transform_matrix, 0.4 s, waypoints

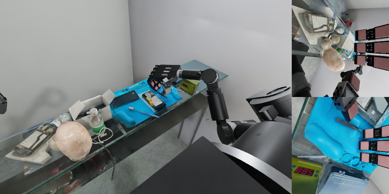R 605 -519 37, 13 71 -69, 85 -44 -29, 59, tips -26 92 159, -15 150 176, -29 173 153, -26 193 126. L 588 174 282, -59 -78 19, -74 62 26, 40, tips -21 -99 156, -32 -139 155, -37 -159 131, -36 -177 103. Base. Head -36 41. Camera 96 -37 595, 61 -43 -66, -58 -82 0
right matrix: 0.510 0.850 0.130 0.605 0.547 -0.437 0.714 -0.519 0.664 -0.293 -0.688 0.037; gripper: 0.059; thumb: -0.026 0.092 0.159; index: -0.015 0.150 0.176; middle: -0.029 0.173 0.153; ring: -0.026 0.193 0.126
left matrix: 0.320 -0.738 -0.594 0.588 -0.017 0.623 -0.782 0.174 0.947 0.261 0.187 0.282; gripper: 0.040; thumb: -0.021 -0.099 0.156; index: -0.032 -0.139 0.155; middle: -0.037 -0.159 0.131; ring: -0.036 -0.177 0.103
base: 0.000 0.000 0.000
head: -0.631 0.722

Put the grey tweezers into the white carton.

right matrix: 0.504 0.855 0.125 0.601 0.560 -0.433 0.706 -0.520 0.658 -0.286 -0.697 0.037; gripper: 0.058; index: -0.016 0.150 0.176
left gripper: 0.039; thumb: -0.020 -0.099 0.156; middle: -0.037 -0.160 0.131
head: -0.629 0.720
